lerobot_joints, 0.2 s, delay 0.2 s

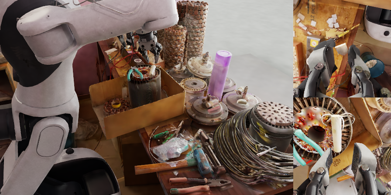R joints 25 -70 -20 -104 7 27 69, 402 -27 245, 26 4 -97, 81 -56 19, 33. L joints 11 -21 -13 -112 11 -39 -61, 373 214 236, 7 -40 -91, -98 -18 0, 20. Camera -19 -911 720, 33 75 -57, 91 -41 -1
{"right_j1.pos": 24.8, "right_j2.pos": -69.7, "right_j3.pos": -19.8, "right_j4.pos": -103.6, "right_j5.pos": 6.6, "right_j6.pos": 26.6, "right_j7.pos": 68.7, "right_grip.pos": 28, "left_j1.pos": 11.1, "left_j2.pos": -20.5, "left_j3.pos": -13.0, "left_j4.pos": -112.1, "left_j5.pos": 10.8, "left_j6.pos": -38.6, "left_j7.pos": -60.9, "left_grip.pos": 16}

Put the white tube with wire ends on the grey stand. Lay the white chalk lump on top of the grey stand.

{"right_j1.pos": 24.8, "right_j2.pos": -68.2, "right_j3.pos": -20.5, "right_j4.pos": -105.1, "right_j5.pos": 6.7, "right_j6.pos": 28.2, "right_j7.pos": 67.8, "right_grip.pos": 29, "left_j1.pos": 10.9, "left_j2.pos": -22.9, "left_j3.pos": -13.0, "left_j4.pos": -112.0, "left_j5.pos": 10.8, "left_j6.pos": -36.4, "left_j7.pos": -61.7, "left_grip.pos": 0}
